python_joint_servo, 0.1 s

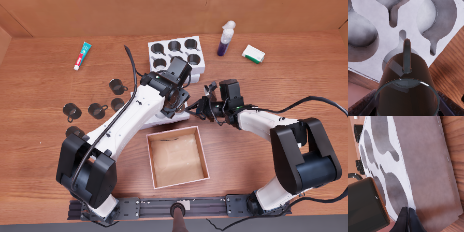R joints 15 106 48 6 -49 44, 345 -33 67, 21 82 -53, -10 -52 -85, 0. L joints -33 108 87 -53 4 -81, 343 14 125, 20 -20 -96, 70 -65 29, 51. Camera 64 30 795, 33 -1 -94, -2 -100 0
right.servo_j([0.255, 1.843, 0.840, 0.097, -0.849, 0.770])
right.gripper.move(0.000)
left.servo_j([-0.573, 1.877, 1.512, -0.926, 0.064, -1.406])
left.gripper.move(0.051)

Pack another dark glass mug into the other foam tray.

right.servo_j([0.259, 1.848, 0.820, 0.074, -0.830, 0.774])
left.servo_j([-0.578, 1.889, 1.506, -0.920, 0.061, -1.406])
left.gripper.move(0.037)
